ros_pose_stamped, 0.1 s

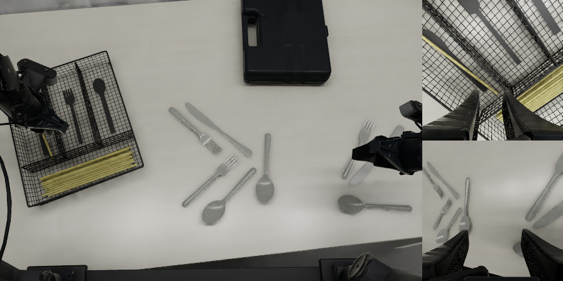R 234 -331 145, 24 49 -84, -5 -85 -52, 59. L 333 336 100, 2 1 -100, -42 -91 -2, 25. Camera -2 0 849, 37 -3 -93, -3 -100 2
right_pose: {position: {x: 0.2343, y: -0.3314, z: 0.1450}, orientation: {x: -0.956, y: 0.056, z: -0.112, w: 0.264}}
right_gripper: {position: 0.0593}
left_pose: {position: {x: 0.3334, y: 0.3362, z: 0.1003}, orientation: {x: -0.977, y: 0.215, z: -0.011, w: 0.005}}
left_gripper: {position: 0.0253}

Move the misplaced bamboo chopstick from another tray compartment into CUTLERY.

right_pose: {position: {x: 0.2346, y: -0.3312, z: 0.1451}, orientation: {x: -0.956, y: 0.057, z: -0.112, w: 0.265}}
right_gripper: {position: 0.0595}
left_pose: {position: {x: 0.3525, y: 0.3520, z: 0.1035}, orientation: {x: -0.994, y: 0.106, z: -0.012, w: 0.002}}
left_gripper: {position: 0.0259}
